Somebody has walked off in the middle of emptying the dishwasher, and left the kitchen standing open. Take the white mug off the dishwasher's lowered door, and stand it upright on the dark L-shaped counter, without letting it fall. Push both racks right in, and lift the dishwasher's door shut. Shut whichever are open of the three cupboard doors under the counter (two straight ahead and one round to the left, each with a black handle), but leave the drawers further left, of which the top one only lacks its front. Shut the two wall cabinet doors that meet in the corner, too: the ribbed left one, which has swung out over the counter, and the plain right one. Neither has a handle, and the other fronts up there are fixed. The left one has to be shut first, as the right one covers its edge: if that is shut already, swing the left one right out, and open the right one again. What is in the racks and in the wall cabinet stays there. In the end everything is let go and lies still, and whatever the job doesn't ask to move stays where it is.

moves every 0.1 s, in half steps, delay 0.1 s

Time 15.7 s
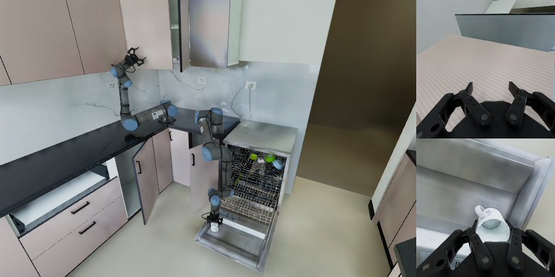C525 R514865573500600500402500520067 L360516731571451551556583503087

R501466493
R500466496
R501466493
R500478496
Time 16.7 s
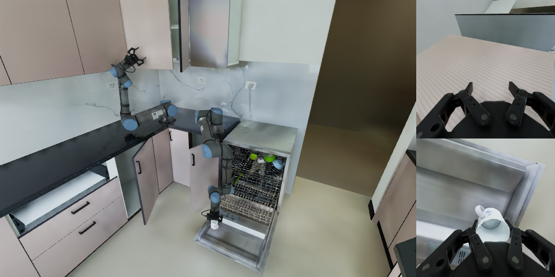C525 R514858573500600500402500520067 L360516731571451551556583503087

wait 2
R495488485500504500490
R474456446497514499490
R440408393497526499490
R398352347495540498490
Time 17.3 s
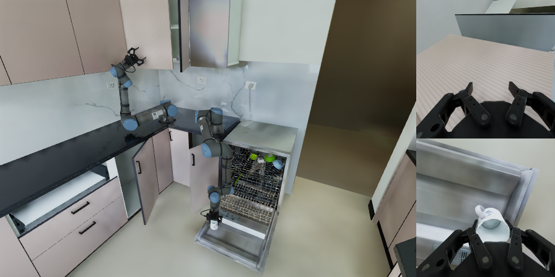C525 R510851564500600499404500527067 L360516731571451551556583503087

R354296319495550498490
R391352379495536498490
R360322383495540498490
R314272389495550498490
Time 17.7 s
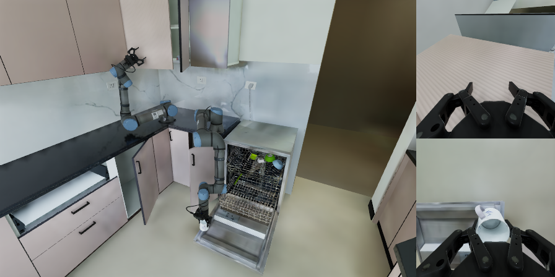C525 R490823540501600496413502549067 L360516731571451551556583503087

R329292402495544498490
R311268428493546499490
R276232463493552499490
R297256468495548498490
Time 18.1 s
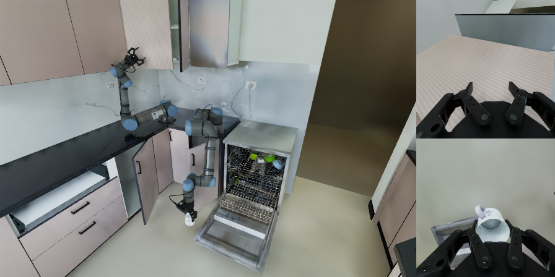C525 R459785525500600493429505571067 L360516731571451551556583503087

R300252504493546499490
R291234544495550498490
R312258543494544501490
R337274567496540500490
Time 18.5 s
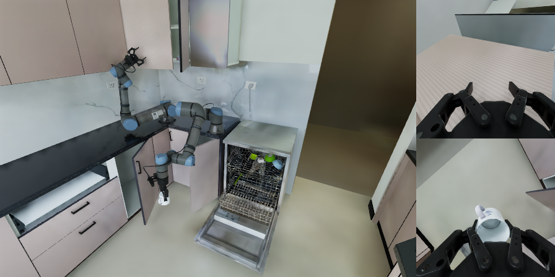C525 R418735526497599489456509589067 L360516731571451551556583503087

R352286590496538500490
R366308582496534500490
R401342576494528501490
R425376571497524499490
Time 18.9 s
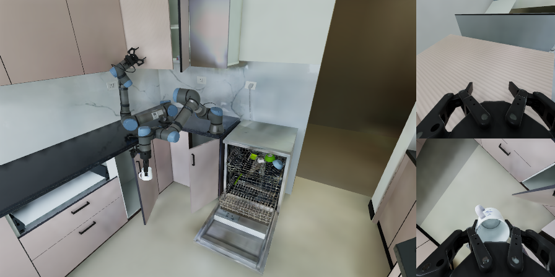C525 R394700539495599487476511596067 L360516731571451551556583503087

R425374576497524499490
R470444534499510498490
R495488509
hold
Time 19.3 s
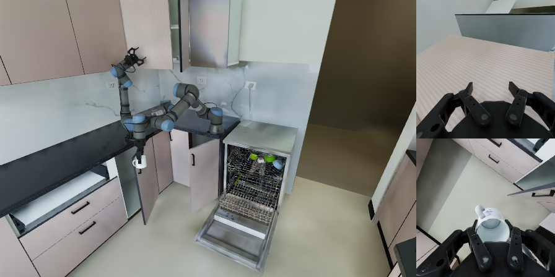C525 R384683549494599486486513598067 L360516731571451551556583503087

hold
hold
R473500522500508500490
R402498582503528496490
R312494672506556493490
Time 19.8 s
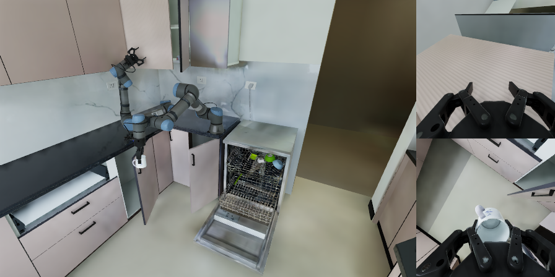C525 R381683551494599487489513599067 L360516731571451551556583503087

R347498644506546495490
R326500698507560492490
R306500763508574489490
R326498738507566492490
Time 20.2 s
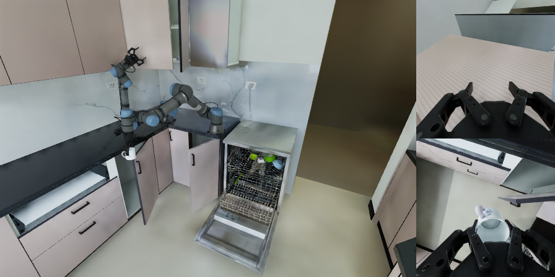C525 R351681582494600492523509597067 L360516731571451551556583503087

R354498751507564492490
R377498767506564490490
R388498739506558493490
R433502689504544494490
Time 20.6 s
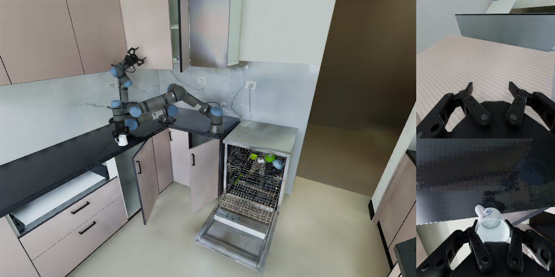C525 R322680632498600498563503577067 L360516731571451551556583503087

R462502620503528496490
R468502604503524496490
R492506526501506497490
R502506499
